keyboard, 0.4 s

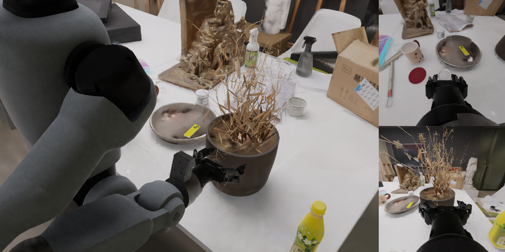R 114 594 674, 61 22 76, 78 0 -62, 102. L -218 750 1053, 48 80 36, 60 0 -80, 56. Camera 806, 0 59 81, 100 0 0

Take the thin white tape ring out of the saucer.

L> a3 f33 q1 x11
